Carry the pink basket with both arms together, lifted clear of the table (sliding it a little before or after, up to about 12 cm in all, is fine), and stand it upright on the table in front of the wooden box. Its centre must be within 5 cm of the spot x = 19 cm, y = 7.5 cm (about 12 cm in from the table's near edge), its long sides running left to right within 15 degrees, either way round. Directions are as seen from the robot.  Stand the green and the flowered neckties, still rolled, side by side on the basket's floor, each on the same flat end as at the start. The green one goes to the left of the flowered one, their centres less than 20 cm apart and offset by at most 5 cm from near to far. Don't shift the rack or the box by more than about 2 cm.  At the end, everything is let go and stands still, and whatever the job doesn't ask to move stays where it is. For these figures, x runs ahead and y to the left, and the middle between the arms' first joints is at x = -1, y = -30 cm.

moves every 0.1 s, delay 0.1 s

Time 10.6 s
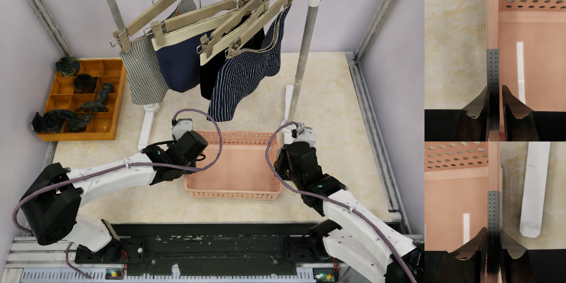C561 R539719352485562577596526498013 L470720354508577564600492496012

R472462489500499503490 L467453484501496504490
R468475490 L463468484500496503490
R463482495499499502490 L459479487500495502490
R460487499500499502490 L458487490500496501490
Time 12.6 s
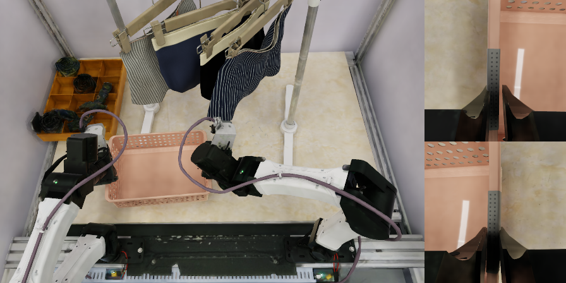C561 R483709348471562573595530512013 L415705340496577564599495512012

R463492502503504497490 L460499501503503499490
R474492502503504497490 L471498502504503500490
R475492501503505497490 L472498503504505500490
R475492500503505497490 L470498505504505500490
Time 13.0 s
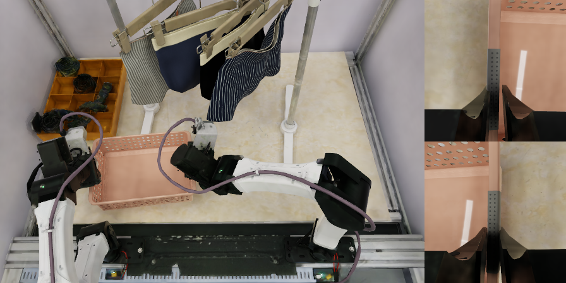C561 R471710348470562572595529514013 L403706338495577563599494515012

R465492501503505497490 L461499505504504499490
R474493502503505498490 L471497507505505500490
R474491501504505498490 L470494509506506501490
R472488501504505499490 L467490510508506501490
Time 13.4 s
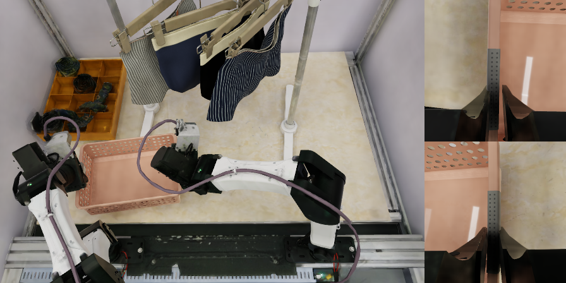C561 R461712347471564571595526515013 L393710336496580560598492517012

R462486502505505499490 L457488510508505501490
R470487502505505500490 L466486511508506503490
R472489502505506500490 L466487513509507503490
R471490501505505499490 L465489512509506503490
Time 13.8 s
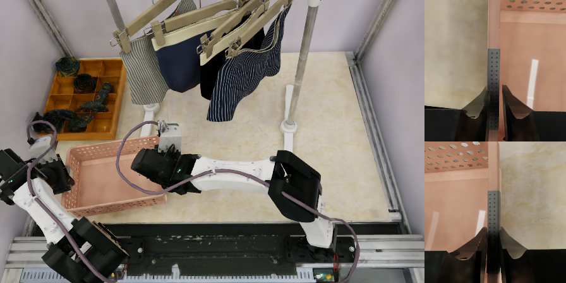C561 R450712347472564571596525515013 L382712335498581559598490518012

R462490501505504499490 L457490510509505502490
R466501500504505500490 L461498511509506503490
R477507499504505499490 L472505511509506503490
R487508498504505499490 L482508511509506503490
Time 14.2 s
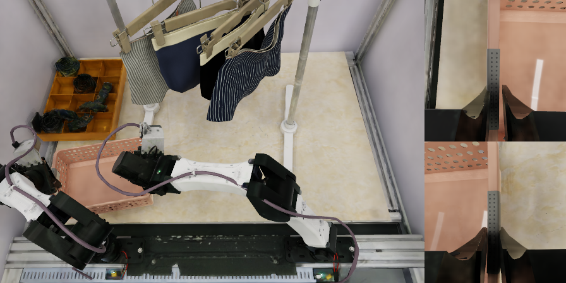C561 R438715347472564571596524516013 L370716334498581559598489519012

R493503500505505499490 L488504512510506502490
R498503500504504499490 L493506512509505501490
R500503501504504499490 L495505512509505501490
R501502501504504499490 L496505512509505501490
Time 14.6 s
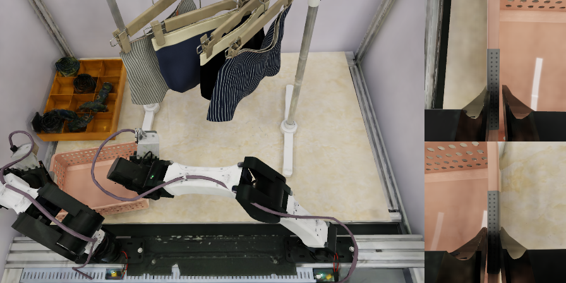C561 R435719346473564572596523515013 L368720334498580560598488518012

R501503501504504499490 L496504512509504502490
R500502501504504500490 L496503511509504502490
R500502501504504500490 L496502511509504502490
R500502500504504500490 L496502511508504502490
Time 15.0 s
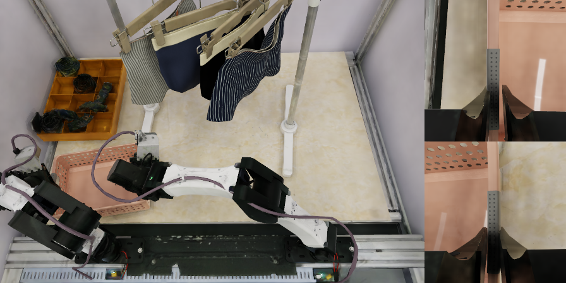C561 R435722346474564572596522515013 L367723334499579561598488517012

R501504500504503500490 L497504510507504501490
R502503499504503499490 L498503508506503501490
R503501499503503499490 L499502507505503500490
R503499498503503499490 L500501505504502500490
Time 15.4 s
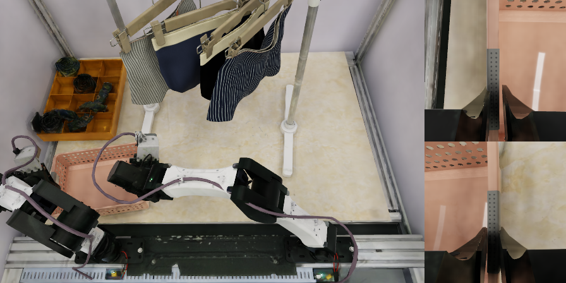C561 R434723347474563573596523515013 L367724336499577563598489516012

R504499498503503498490 L500501505504502500490
R504499498503503498490 L500501504504502500490
R504499498503503499490 L500501504504502500490
R504499498503503499490 L500500504503502500490
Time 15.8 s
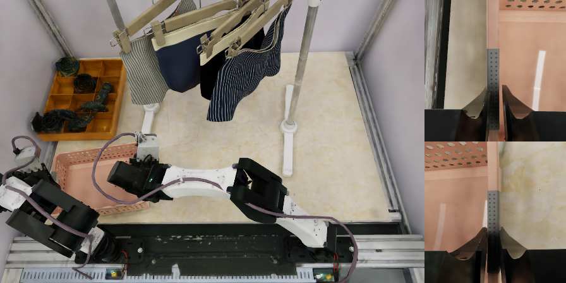C561 R435723347474563574596522514013 L367724336499576565598488515012

R503499499502502499490 L500499503
R503499500 L500499502
R503499500 L500499502
R502499501
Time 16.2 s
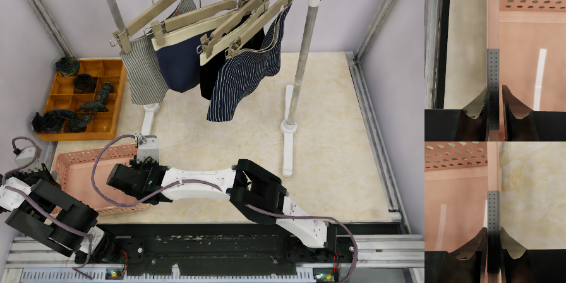C561 R435723346475562575597522513013 L367724336500576565598488513012

R502499501
R502499501
R502499501
R502499501
R502500501
hold
R502500501
hold
R501500501500500499540 L499499501501500500540
R501500501500500499540 L499499500500500500540
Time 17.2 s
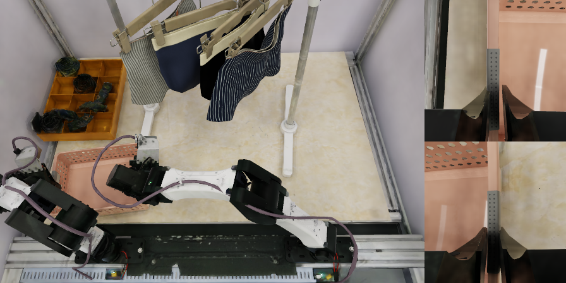C561 R435723346476561575597522513014 L367724337500575566598488513014

R501500501500500499540 L500499500500500500540
R498500499498499501508 L503500499500500498508
R496500498498498502500 L503500498
R496500498498498502500 L503500498
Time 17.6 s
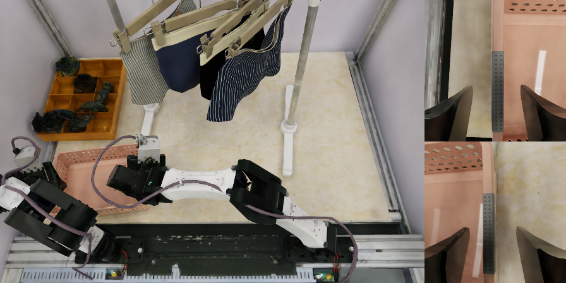C561 R436723347478561577597520512056 L366724337499575567599489513055

R495500498498498502500 L504500498
R495499498498498502500 L504500499
R497488497498498502500 L504487500
R499476497 L503474501
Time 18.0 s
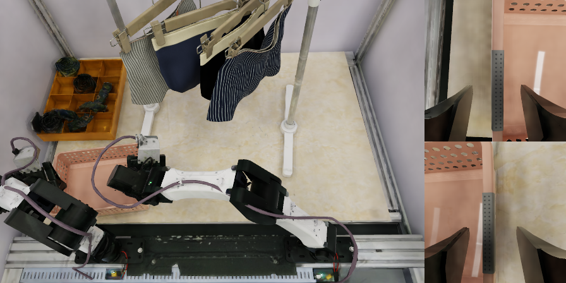C561 R436723347478561576597520512056 L366724337500575566598488513055

R504455496 L501451504
R508435497 L497432509
R517429498500500504500 L499438521502499503531
R528434498501500505500 L505455530503497502531
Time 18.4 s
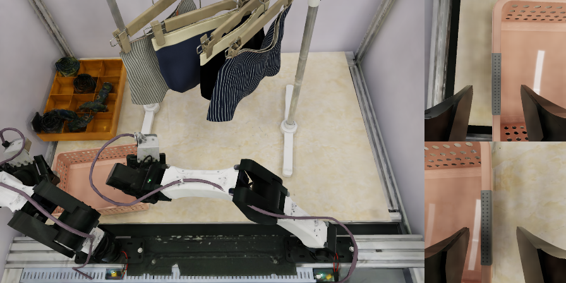C561 R438715346478563575597518513056 L363708339498573568599490514063

R538449497500500504500 L510473536502497500523
R544472496 L505484540502494501500
R545488498 L493483545504492505500
R545496500 L486484551506491508500
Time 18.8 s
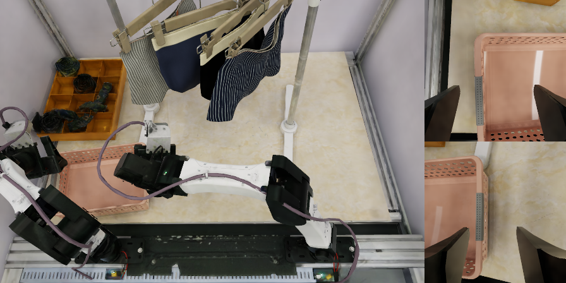C561 R450704344477562575597520514056 L370704350502573569598486512086

R530495502 L483486541505491508500
R527489502501500504500 L482485543507491509500
R526487502501500505500 L481483546508490510500
R536490501501500504500 L483482554509491510500
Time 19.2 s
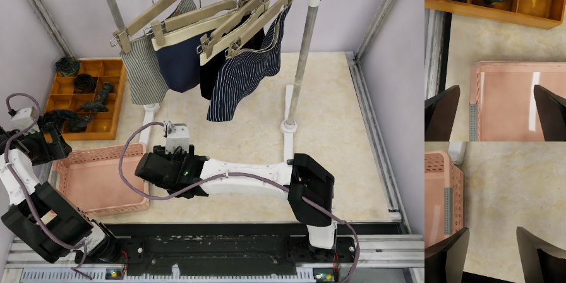C561 R460705343478563575597518513056 L370705359499572570598486515086

R527489503501500504500 L484482546508492510500
R521488504501500505500 L483481547509492510500
R516490503501500505500 L483481549510491510500
R520495501500500503500 L485481557510492510500
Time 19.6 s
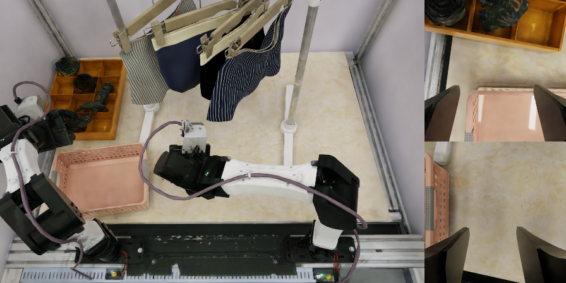C561 R471703344477562575597519513056 L370705371495570571598489518086

R516495501 L486482548509493510500
R508492502500500503500 L485481548510492510500
R501493502500500504500 L485480550511492510500
R499496502 L487480558511492510500
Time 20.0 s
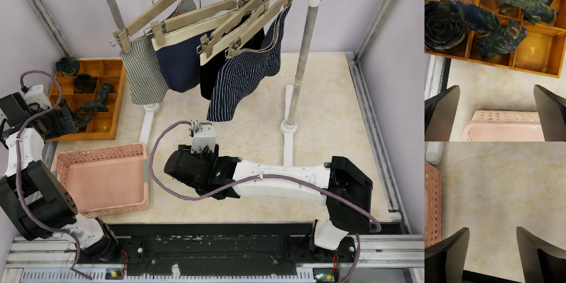C561 R475703343477562575597520513056 L370706382491568573597491521086

R500496502 L488480549510493509500
R500495502 L489481549511493509500
R500495502 L489480550511492509500
R499496501 L490481559512492509500
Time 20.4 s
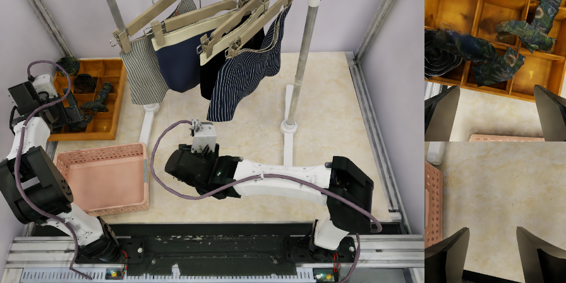C561 R475703344477562575597521513056 L370708392488566574597493522086

L492481550511494508500
L492482549511493508500
L491481550511493508500
L491480559512493508500
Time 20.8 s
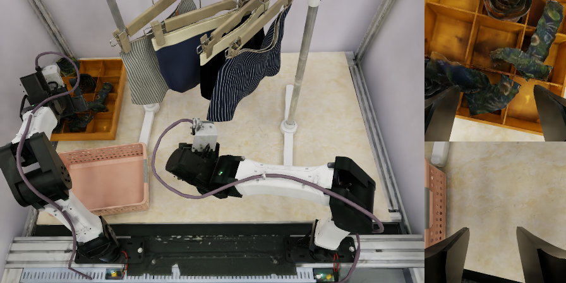C561 R475702344476562575597522513056 L370710405485564576597495524086

L493480549511494507500
L493483547511493507500
L491483546511493507500
L490483550511493507500
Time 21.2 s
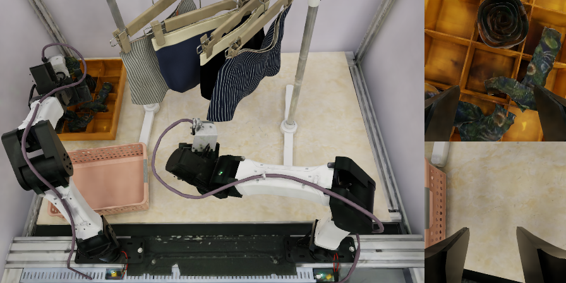C561 R475702344476562575597522513056 L370712417482561577597496526086

L492484548510494506500
L493483535509495505500
L492481529509495505500
L491482526509495505500
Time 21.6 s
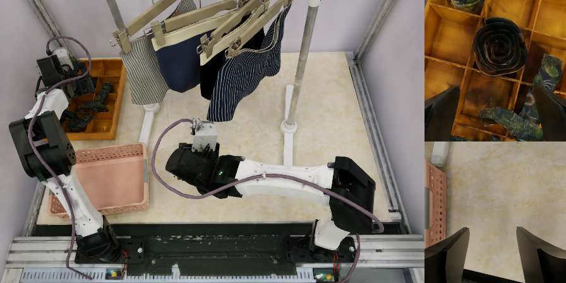C561 R475702344476562575597522513056 L370714425481560578596497527086

L491482527509495505500
L492484526508496505500
L493484524508496505500
L494482524508496505500
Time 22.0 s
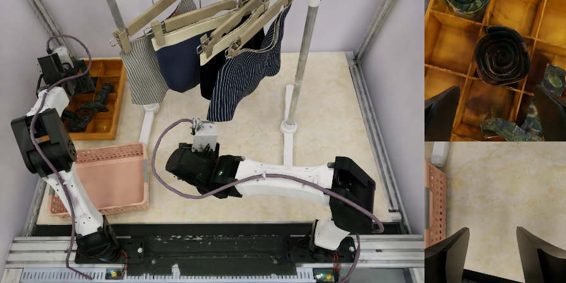C561 R475702344476562575597522513056 L368715429480560578596497527086

L494482523508496505500
L494482523508497505500
L495482521508497504500
L496481518507497504500
